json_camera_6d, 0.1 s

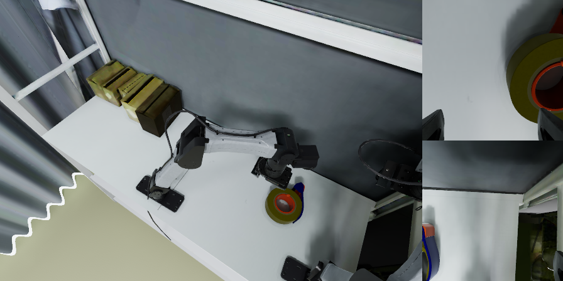R 502 115 577, 25 13 96, 88 39 -28, 98. L 205 140 777, 4 52 85, 86 42 -30, 73. Camera 851, 0 -56 -83
{"right": {"position": [0.502, 0.115, 0.577], "rotation": [0.407, -0.913, 0.020, 0.878, 0.385, -0.284], "gripper": 0.098}, "left": {"position": [0.205, 0.140, 0.777], "rotation": [0.515, -0.743, 0.426, 0.856, 0.422, -0.299], "gripper": 0.073}}

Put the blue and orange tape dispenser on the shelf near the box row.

{"right": {"position": [0.502, 0.115, 0.577], "rotation": [0.407, -0.913, 0.020, 0.878, 0.386, -0.284], "gripper": 0.098}, "left": {"position": [0.223, 0.171, 0.773], "rotation": [0.479, -0.724, 0.497, 0.878, 0.402, -0.261], "gripper": 0.073}}
